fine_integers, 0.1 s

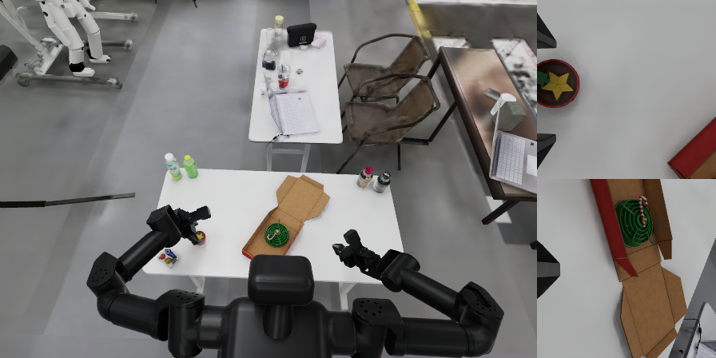R 361 -255 157, 54 45 -71, 64 -77 0, 0. L 426 344 99, 12 -27 -96, -94 -35 -1, 79. Camera -103 28 1376, 55 1 -84, 3 -100 1
36109,-25544,15674,-25224,-9134,-10474,0,42599,34353,9887,24315,-16863,3800,7899

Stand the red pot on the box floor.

36105,-25525,15675,-25220,-9142,-10489,4,42778,35482,9560,24288,-16962,3617,7952
